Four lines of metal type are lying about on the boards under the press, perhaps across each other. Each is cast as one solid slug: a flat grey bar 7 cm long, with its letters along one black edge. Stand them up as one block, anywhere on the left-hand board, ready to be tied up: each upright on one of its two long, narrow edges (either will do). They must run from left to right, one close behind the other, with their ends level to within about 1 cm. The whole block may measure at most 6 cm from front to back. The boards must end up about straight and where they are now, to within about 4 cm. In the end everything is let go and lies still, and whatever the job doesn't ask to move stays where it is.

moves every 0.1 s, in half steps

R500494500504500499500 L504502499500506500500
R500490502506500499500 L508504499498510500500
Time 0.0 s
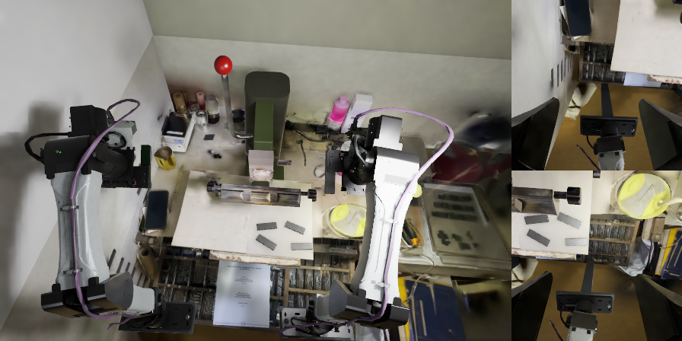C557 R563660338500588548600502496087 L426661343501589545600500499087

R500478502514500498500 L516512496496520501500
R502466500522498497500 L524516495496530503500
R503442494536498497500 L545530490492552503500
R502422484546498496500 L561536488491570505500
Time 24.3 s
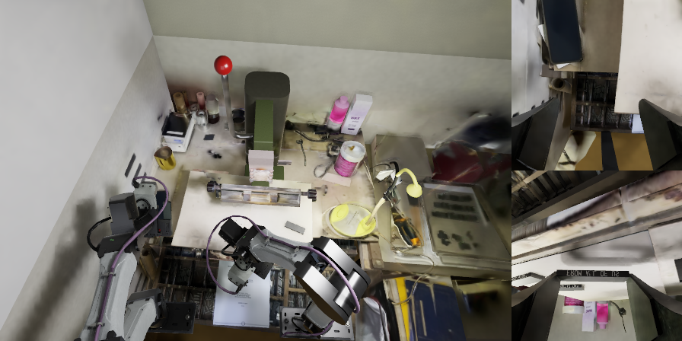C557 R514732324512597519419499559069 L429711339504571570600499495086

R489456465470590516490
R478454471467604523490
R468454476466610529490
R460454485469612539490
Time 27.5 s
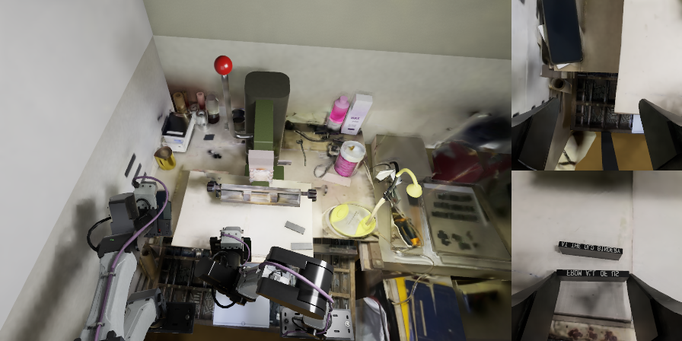C557 R488731331503533595600497498069 L429711339504571570600499495086

R497476510512508515490
R497476510512508513490
R497476510512508513490
R497478508512506513490
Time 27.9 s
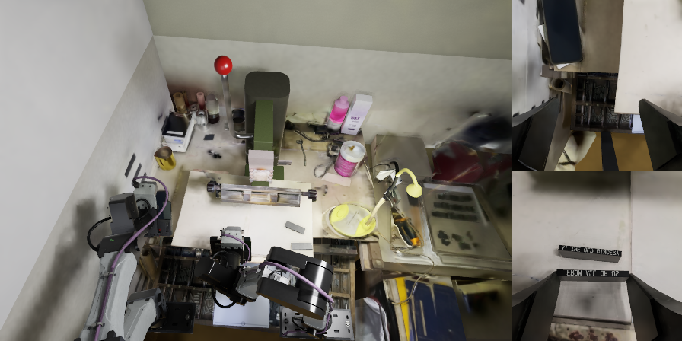C557 R489730332504531595600498497069 L429711339504571570600499495086

R497482506510504511490
R499490504505502507490
hold
R506502497
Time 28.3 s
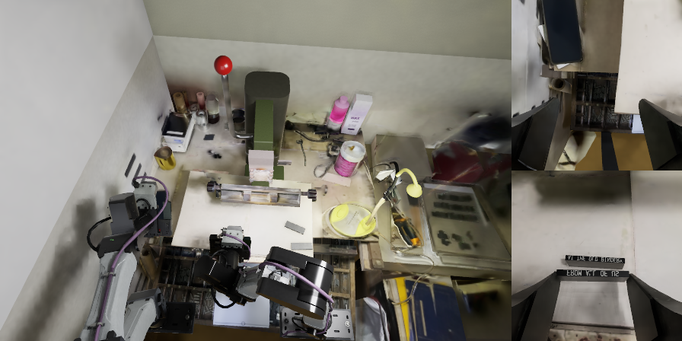C557 R487727333504527596600504495069 L429711339504571570600499495086

R506504497
R506504497
hold
hold
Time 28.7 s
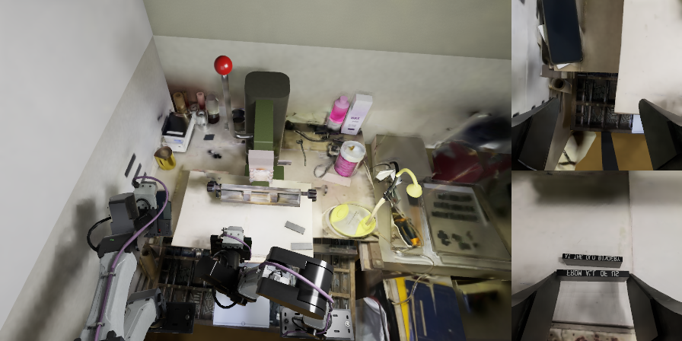C557 R488728333504527596600504495069 L429711339504571570600499495086

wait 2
R502502502500502498490
R503504504500504498490
R503508508497506496490
R504512512497510496490
R500516516497510494490
R497520521497510494490
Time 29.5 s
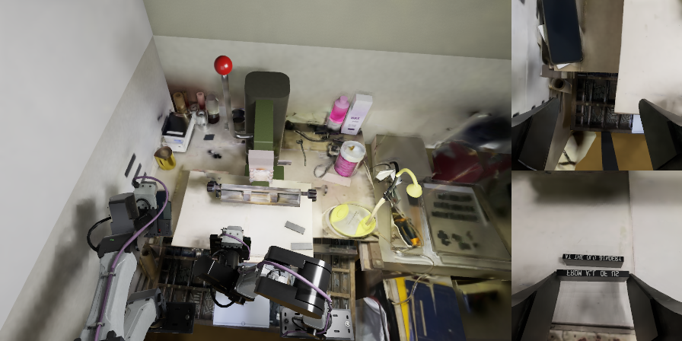C557 R488728333506528596600503493069 L429711339504571570600499495086

R500524518497510492490
R502524516497508492490
R502520512499506492490
R503516510499506494490
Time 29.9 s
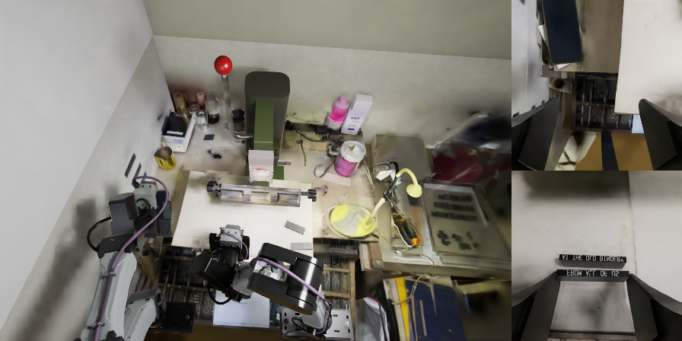C557 R488731334508529595600500491069 L429711339504571570600499495086

R501512510499504496490
R499506510
R499504510
R499504508
R499504508
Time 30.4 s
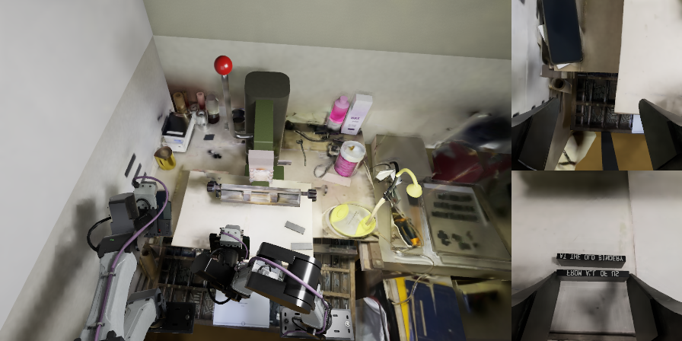C557 R488732335509529595600499491069 L429711339504571570600499495086

R499504508
R501502506
hold
hold
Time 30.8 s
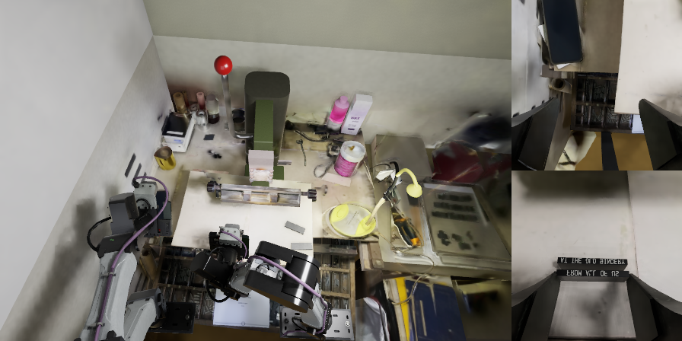C557 R488732336510529595599499490069 L429711339504571570600499495086

hold
hold
R500502498500500498518
R500502498500500498518
R500502498500500498514
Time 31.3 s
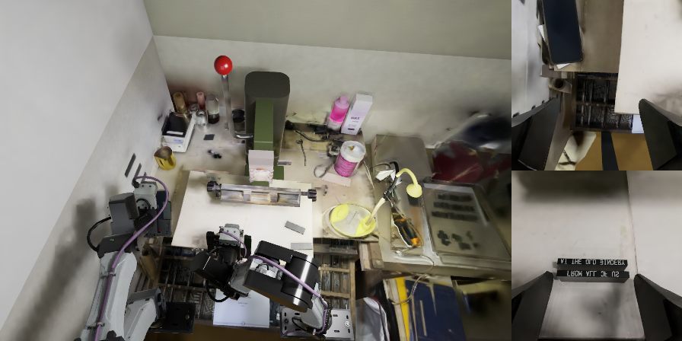C557 R488732336511528595599499489085 L429711339504571570600499495086

hold
R502504498
hold
R499500494
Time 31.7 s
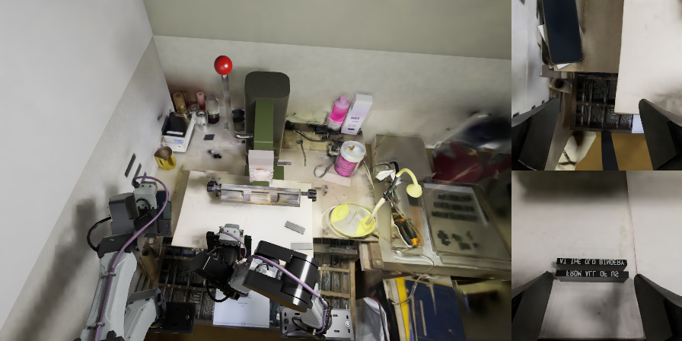C557 R488732336511528595599499489085 L429711339504571570600499495086

R499498490498498500500
R498492482498494502500
R495486476498490502500
R498482470494484501500
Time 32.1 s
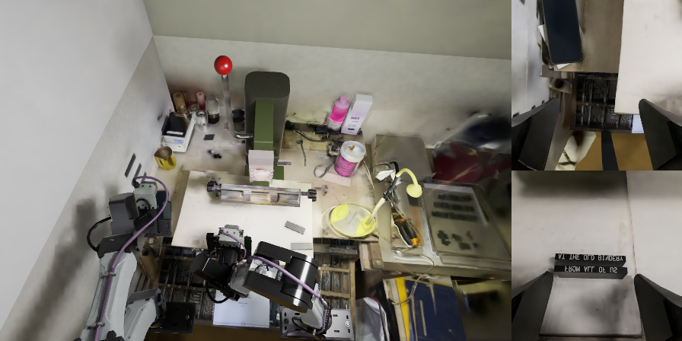C557 R488733334510529595599497490085 L429711339504571570600499495086

R503478463488478500500
R521474473477472495500
R534476481466466490500
R554472493462466491500
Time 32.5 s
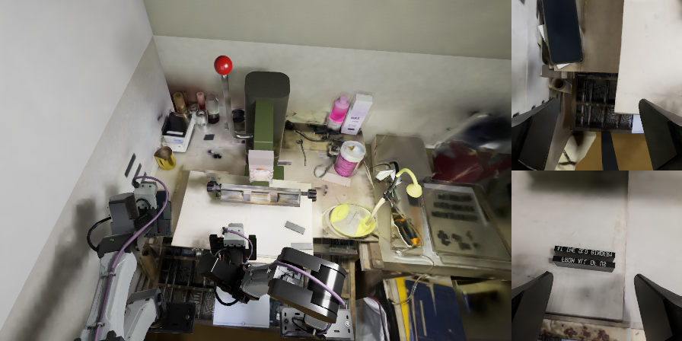C557 R490728332502535594600498499085 L429711339504571570600499495086

R571470504460468491500
R585478501460468491500
R588486492463466493500
R594506479465466493500
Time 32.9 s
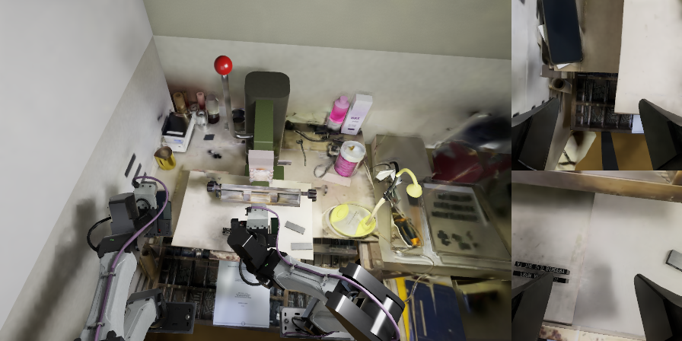C557 R508719337497550587600500504085 L429711339504571570600499495086

R593518469467466494500
R594530461469468496500
R591534457474472500500
R585536454480478501500
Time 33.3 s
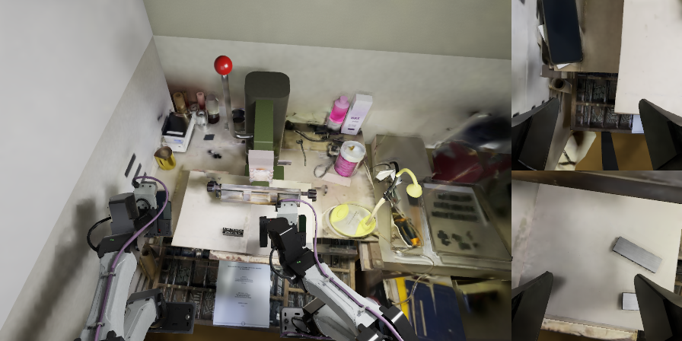C557 R529721335497560580600499504085 L429711339504571570600499495086

R575536456484482502500
R557532460490484501500
R546530466494488503500
R529522474497488505500
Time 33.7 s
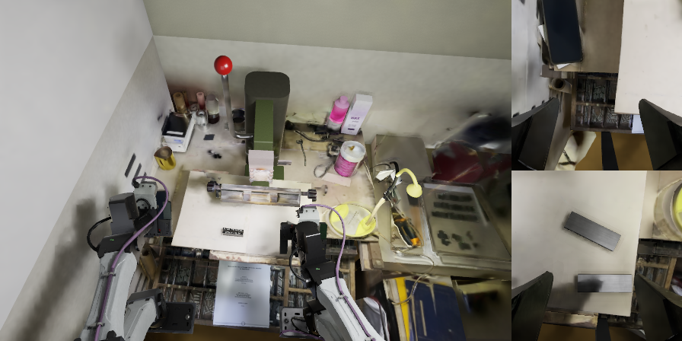C557 R543726329501566576600499499085 L429711339504571570600499495086

R520516481501490504500
R507508489503490504500
R499506492505490503500
R491502495506488503500
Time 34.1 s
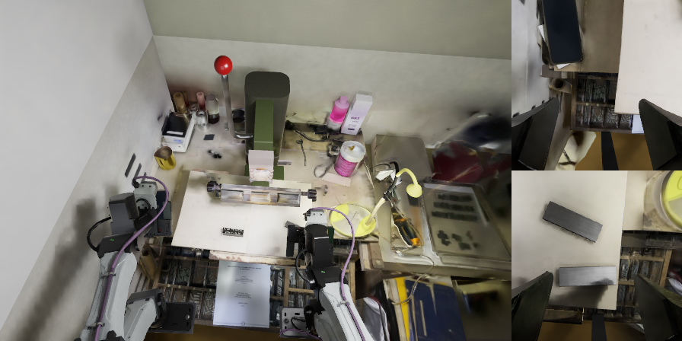C557 R548727328503567574600499496085 L429711339504571570600499495086

R488500498506488503500
R486500500506488503500
R484498502506488503500
R484500502507488505500
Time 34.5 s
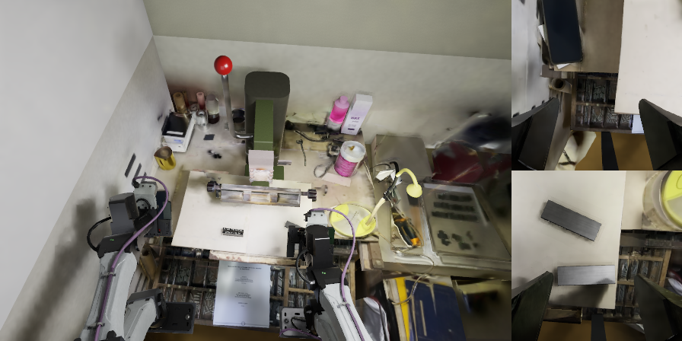C557 R548728327503567575600499496085 L429711339504571570600499495086

R484500500505488505500
R486496504506490503500
R491492507506492503500
R495492507506496501500
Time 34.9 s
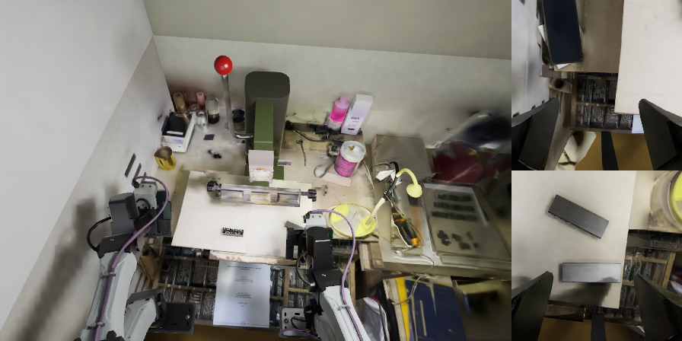C557 R546728326499566575600501501085 L429711339504571570600499495086

R497494506
R499494508
R499496506
R501498504
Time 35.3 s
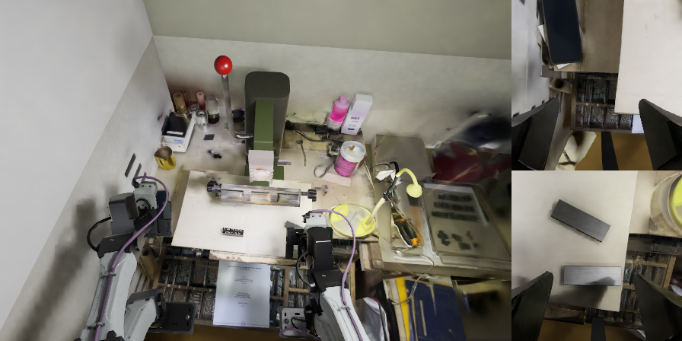C557 R546727327498565576600501502085 L429711339504571570600499495086

hold
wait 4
R498502500496500501500
R498506502
R498506502494500501500
